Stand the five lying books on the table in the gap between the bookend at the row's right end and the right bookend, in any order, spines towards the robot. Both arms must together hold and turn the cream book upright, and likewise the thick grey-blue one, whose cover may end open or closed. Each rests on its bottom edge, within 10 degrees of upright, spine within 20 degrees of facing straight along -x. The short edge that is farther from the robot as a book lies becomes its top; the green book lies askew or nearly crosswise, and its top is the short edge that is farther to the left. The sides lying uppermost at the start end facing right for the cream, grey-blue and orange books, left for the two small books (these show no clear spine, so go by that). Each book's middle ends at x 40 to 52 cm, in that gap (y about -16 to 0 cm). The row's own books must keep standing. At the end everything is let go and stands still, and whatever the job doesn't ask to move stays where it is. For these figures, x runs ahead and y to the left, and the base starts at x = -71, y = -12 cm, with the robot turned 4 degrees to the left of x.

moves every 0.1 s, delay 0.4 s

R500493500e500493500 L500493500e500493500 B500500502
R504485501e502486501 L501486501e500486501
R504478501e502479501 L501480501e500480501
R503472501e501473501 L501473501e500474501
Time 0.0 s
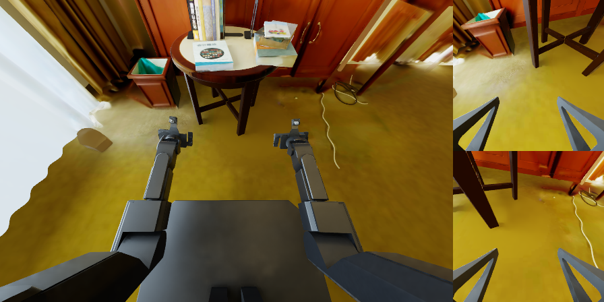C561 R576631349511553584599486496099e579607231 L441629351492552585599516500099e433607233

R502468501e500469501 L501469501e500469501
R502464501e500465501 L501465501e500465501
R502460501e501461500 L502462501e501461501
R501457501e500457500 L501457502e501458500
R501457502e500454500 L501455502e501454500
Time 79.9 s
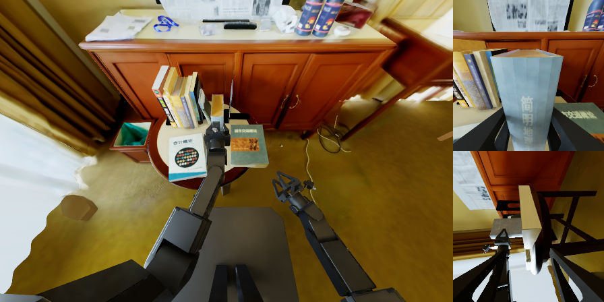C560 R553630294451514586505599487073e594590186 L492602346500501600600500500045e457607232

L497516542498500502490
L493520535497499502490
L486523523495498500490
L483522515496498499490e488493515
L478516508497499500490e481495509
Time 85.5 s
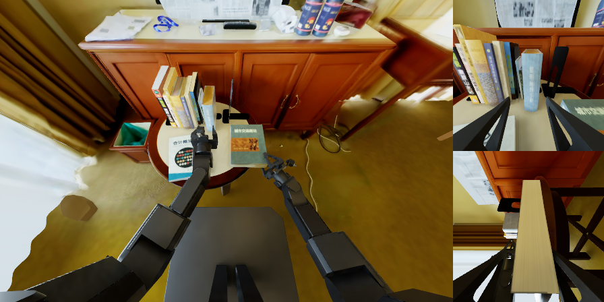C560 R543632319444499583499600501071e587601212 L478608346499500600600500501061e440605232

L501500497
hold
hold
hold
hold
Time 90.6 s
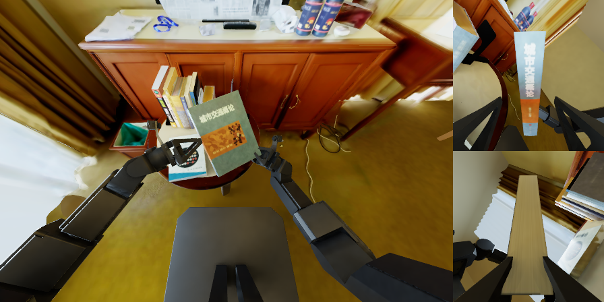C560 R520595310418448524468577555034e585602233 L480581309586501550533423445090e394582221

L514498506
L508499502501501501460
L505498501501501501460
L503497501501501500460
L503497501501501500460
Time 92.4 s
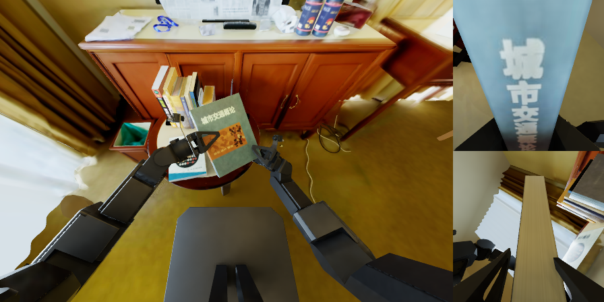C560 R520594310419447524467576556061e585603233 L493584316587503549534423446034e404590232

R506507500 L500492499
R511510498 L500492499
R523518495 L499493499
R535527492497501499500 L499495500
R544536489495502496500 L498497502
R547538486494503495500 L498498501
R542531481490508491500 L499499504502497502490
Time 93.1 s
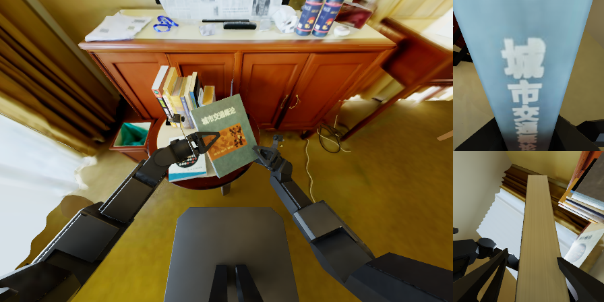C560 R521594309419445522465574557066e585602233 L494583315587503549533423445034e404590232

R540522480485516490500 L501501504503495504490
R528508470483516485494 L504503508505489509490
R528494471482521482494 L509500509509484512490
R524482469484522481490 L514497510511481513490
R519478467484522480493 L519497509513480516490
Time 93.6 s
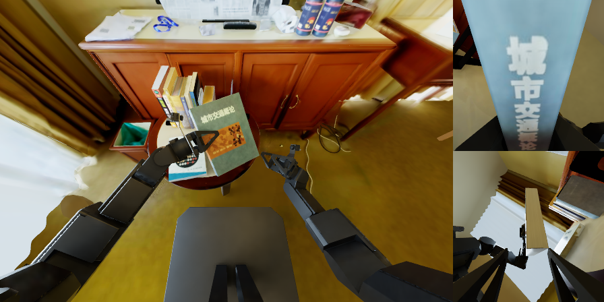C560 R539605305418453533476580554066e592599224 L492584317585504553538425445034e404591231

R516476471486519482494 L520499510513479516490e547523501
R513475474489516485500 L520500511512478516490e552523503
R507483482492511490500 L520503513511477515490
R504486487495507494500 L519509516511477517490
R502496492497503497500 L518513517509480517490
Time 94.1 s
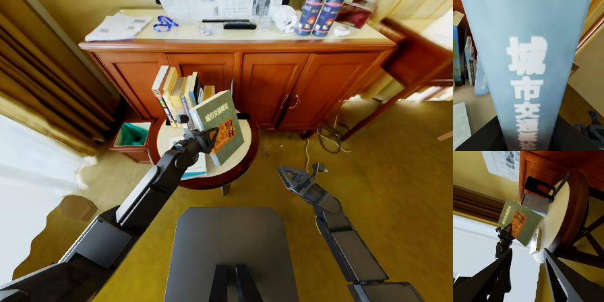C560 R551607293431500572521596521052e597589187 L490589327554516583579456457034e415597231

R502500494 L518512518508483515490
R502505496 L516505515506489511490
R502505496 L514500511504493507490
R502505496 L510496506504497505490
R502505496 L509493504503500501490
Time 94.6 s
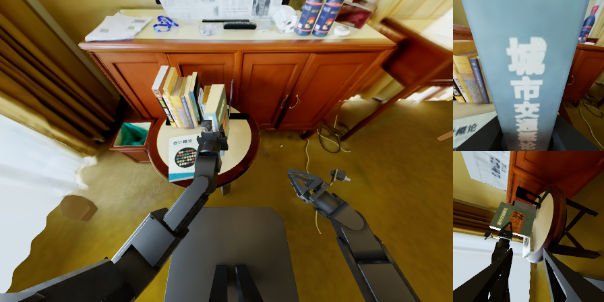C560 R554600288443516580536593507050e596582174 L492592334509507599599491491034e438605232

R502504497 L509491504503501500490
R501503498 L508489503503501500490
L508489503
L508489503
L507490503
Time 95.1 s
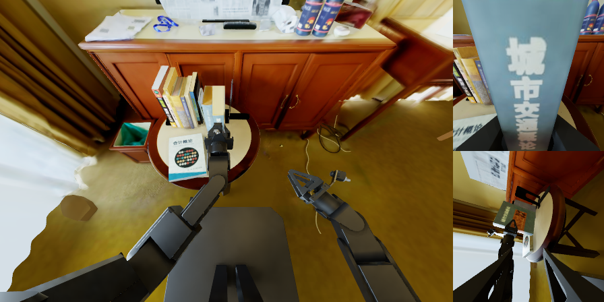C560 R554601287443517580536593507050e596582173 L494596337499504600600500501034e446606235

L505494501
L502498500
hold
hold
hold
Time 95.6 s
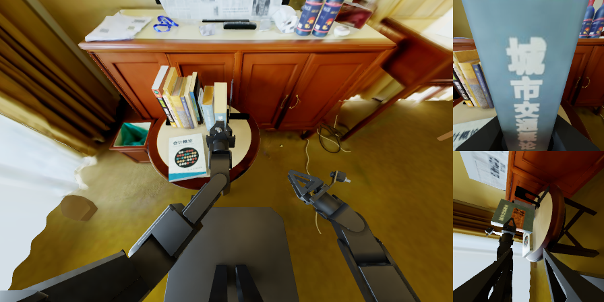C560 R554601287443517580536593506050e596581173 L496593338500502600600500500034e446606236

hold
L500502506
L500504512502500500490
L499506526503500500490
L498507536
L495506548501498501490
L494504552
L496503551
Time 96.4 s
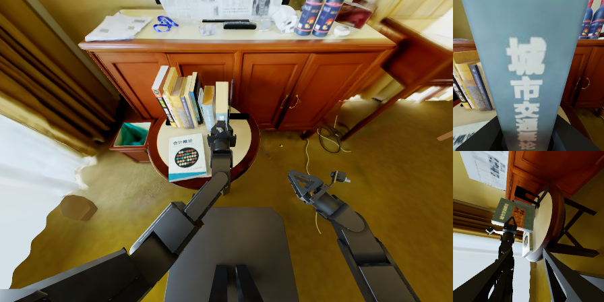C560 R554601287443517580536593506050e596581173 L497594340501499600600500499034e447605239

L498503548
L500505540
L501508535
L501512525e505488524
L500516519e503489519
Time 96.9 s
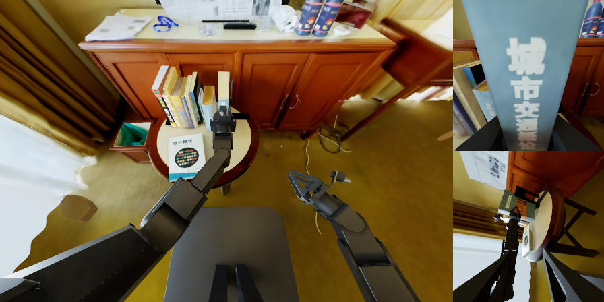C560 R554601287443517580536593506050e596581173 L498596362501497600600501499034e451602255

L499515511
L498515506
L499509503
L500503503
L499502502
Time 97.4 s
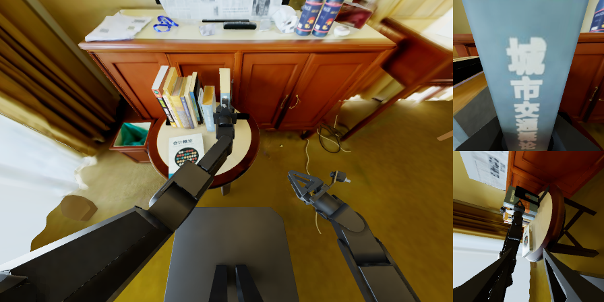C560 R554601287443517580536593506050e596581173 L499601374500497600600501501034e455597266

L498502502e497497505
L498502502e496497504
L498501502
L497502501
L495501501
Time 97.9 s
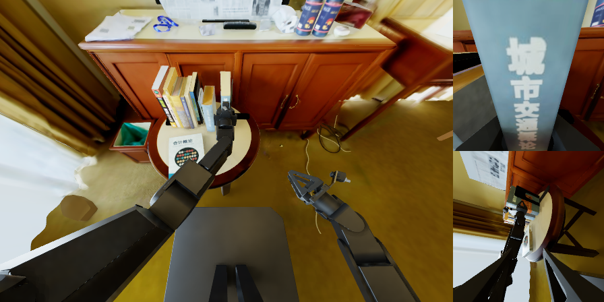C560 R554601287443517580536593506050e596581173 L499604375500497600600501500034e455596267

L496501501
L498501501
hold
L499500500500500499525
L499500500500500500525
L499501500500500500523
L499512496497500500505
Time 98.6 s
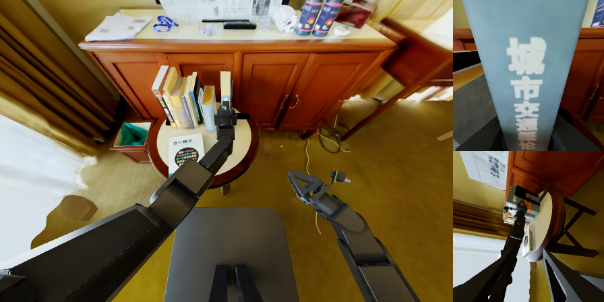C560 R554601287443517580536593506050e596581173 L500604375500497600600500500034e455596268

L499516494496500500500
L499514495497500501500
L499513495
L498511495
L499507497
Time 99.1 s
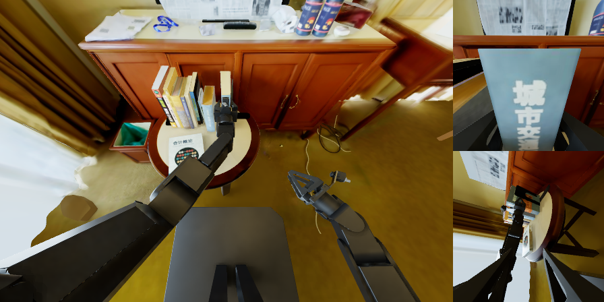C560 R554601287443517580536593506050e596581173 L500599377500493600600500500057e455595269

L499503494
L500500490
L500500475
L501496465
L503493455
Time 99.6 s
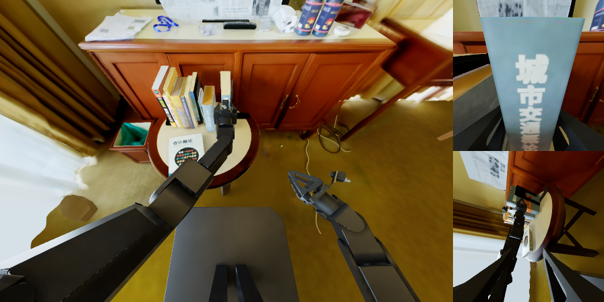C560 R554601287443517580536593506050e596581173 L500602376500495600600500500057e455596267

L503491450
L500490450501502499500
L496491452499504500500
L483495461495509504500e453498477
L472497468491513507500
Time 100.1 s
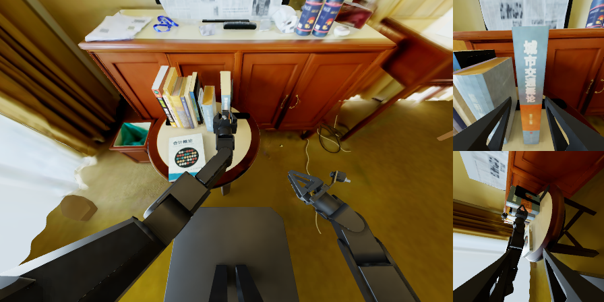C560 R554601287443517580536593506050e596581173 L499605361500497600600502501057e450601257

L456499479488518513500
L451500483484522514500
L446500486484523516510
L444497491485523517510
L446494496485523516518
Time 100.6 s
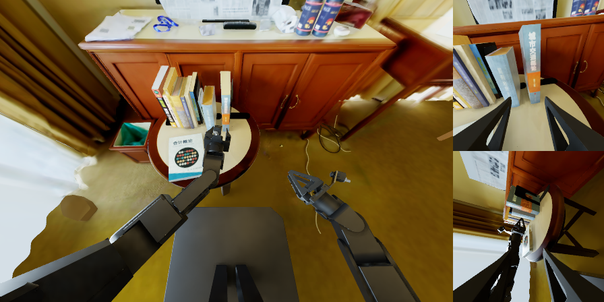C560 R554601287443517580536593506050e596581173 L492608341515513598598510484057e430600244

L445495498486523517513
L442500497485522518516
L441508497482521519510e472448515
L435513499482520520509e482457517
L435512501482519518500
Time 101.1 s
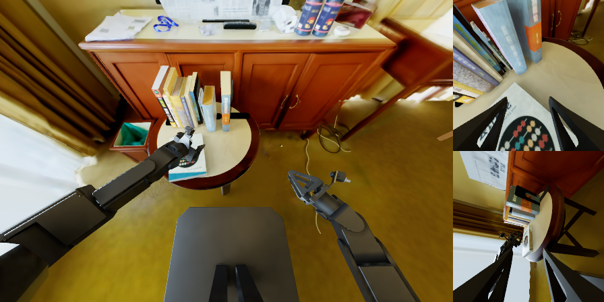C560 R554601287443517580536593506050e596581173 L467616331545554571576520438074e391575245

L440511503484516517500
L445509506487513515500
L462507504490509510500
L473504508494504508500
L488500507498502504500
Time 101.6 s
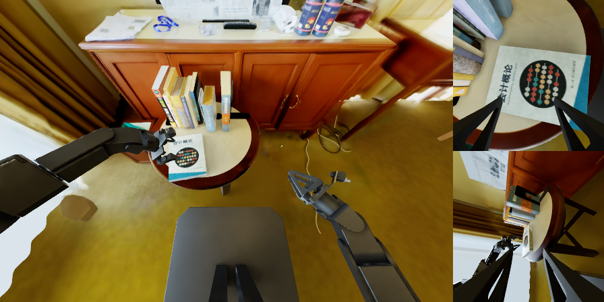C560 R554601287443517580536593506050e596581173 L442622322546585525534509406088e378552253

L499498509
L502496508
L502496507
L502496507
L502497506
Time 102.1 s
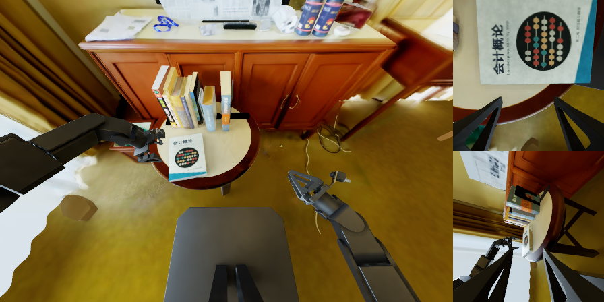C560 R554601287443517580536593506050e596581173 L427625321535594506520499402089e379547260

L500498503
hold
hold
hold
R498504499499499501500 L499503501
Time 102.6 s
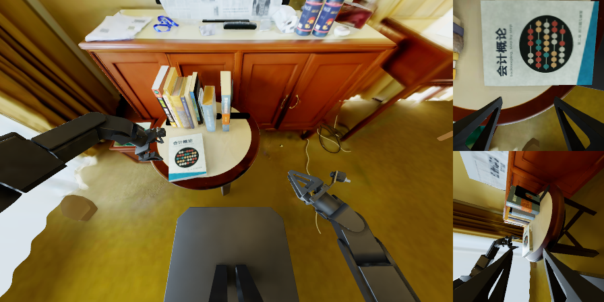C560 R554601287443517580536593506050e596581173 L427625322535593507520500402089e379547261

R496509498498498502500 L499506501
R492524495495494506500 L501514500
R488534493492491509500 L502521499
R486547492489489510500 L502524497
R484549493490488512500 L501524494
R487549494490488510500 L500520491497499500500
R489546494490490508500 L500515490497499500500
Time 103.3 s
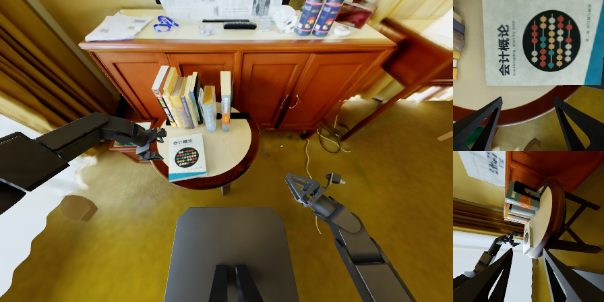C560 R552606285438517577531595504050e596582174 L427627324534594509520502402089e380548261

R494532496493493506500 L501509492
R497522498495496504500 L501507492
R500510501498498502500 L503507492
R501502503 L505507492
R501498504 L511506493498502499500
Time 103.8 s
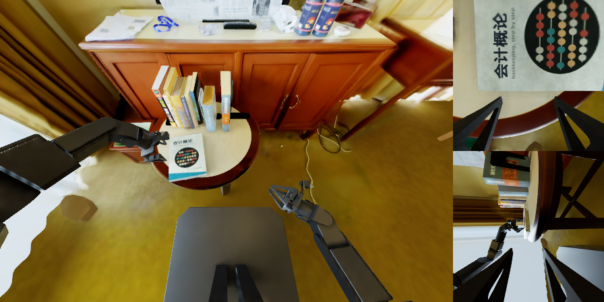C560 R544626280422514561513599494050e597587182 L427633325534594509521502402089e382551263

R501497504 L516506493498503499500
R501497504 L522505495498503499500
R501497504 L526503495499504499500
R501498503 L530501496499504498500
L536500496499505497500
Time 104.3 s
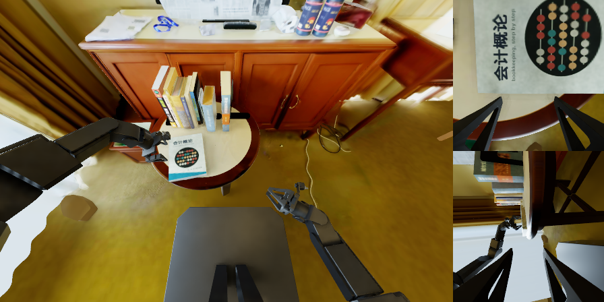C560 R543631279420514558511599491050e597588185 L428634326534594509521502402089e383552264

L543499496500507496500
L545498496500507496500
L543497496500507497500
L541496497500507497500
L540495497500506496500
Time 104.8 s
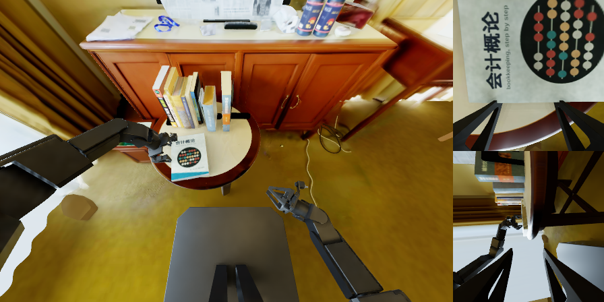C560 R543630280420514558511599491050e597588185 L434637325531595506518501402089e386555266

L540495497500506496500
L539495496500506497500
L539495496500506497500
L540495495501507496500e514512506
L540494494501507496500e515513506
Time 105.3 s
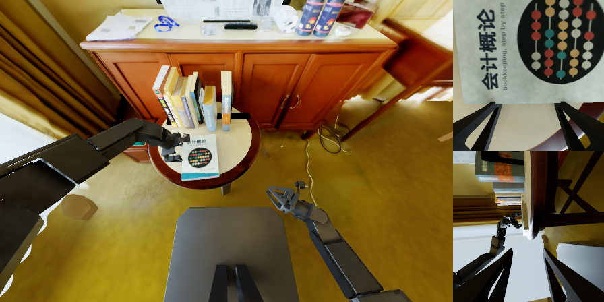C560 R543630280420514558511599491050e597589185 L447637326532595504512500401089e391559271

L540494494500506496500
L538495493500505497500
L538496493500505497500
L538496491500506496500
L539496490499506496500
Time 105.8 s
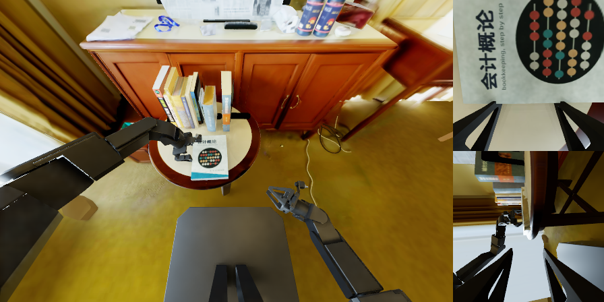C560 R543630280420514558511599491050e597588185 L460637326532595502505500400089e397563275

L538496490499506497500
L538496490500506497500
L537495490500506497500
L536495490500506497500
L537494490500506497500
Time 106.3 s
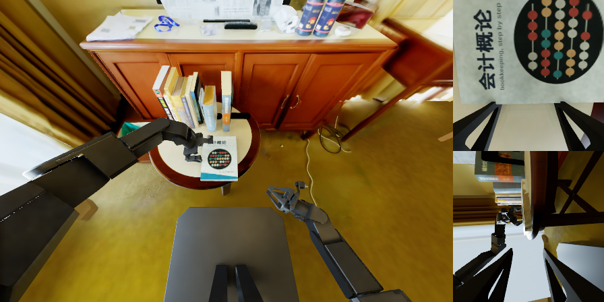C560 R543630280420514558511599491050e597588185 L472637325532595500500500400089e404566278

L535494491500506497500
L532494491500505496500
L524495492500504497500
L517495494500503498500
L511493495500502498500
